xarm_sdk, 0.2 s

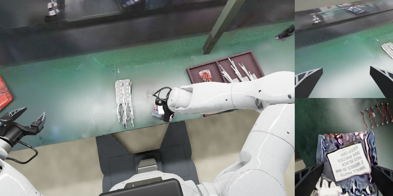R 309 -149 32, 9 18 -98, 89 -45 0, 77. L 359 412 235, 74 -30 -60, -39 -92 -1, 90. Camera 145 -25 958, 25 -4 -97, -18 -98 0
right.set_servo_cartesian([309.2, -149.3, 32.0, -179.9, -11.3, 63.2])
right.set_gripper_position(726)
left.set_servo_cartesian([358.7, 412.3, 235.2, -178.6, -53.2, -23.9])
left.set_gripper_position(850)

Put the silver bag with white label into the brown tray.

right.set_servo_cartesian([309.6, -149.4, 67.2, -179.9, -11.4, 63.2])
right.set_gripper_position(334)
